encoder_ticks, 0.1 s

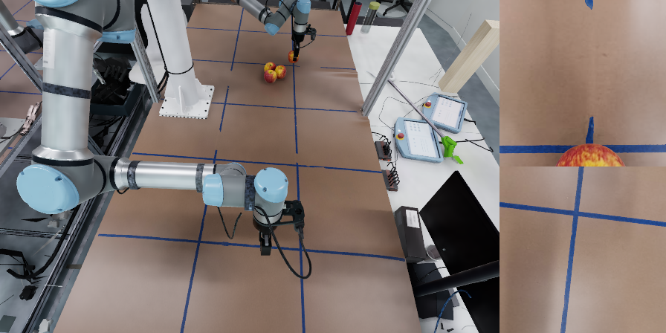R joints 90 -98 99 -90 131 -4, 434 -837 203, -1 -5 -100, 8 -100 5, 88. L joints -54 -117 -80 -105 -126 -46, 602 392 62, 0 0 -100, -2 -100 0, 71. Camera 399 -1114 996, -2 57 -82, 100 6 1
3070,938,3172,1019,3539,2000,88,1433,714,1142,857,620,1520,71

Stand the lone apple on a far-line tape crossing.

3070,938,3172,1019,3539,2000,88,1443,705,1176,827,625,1511,31
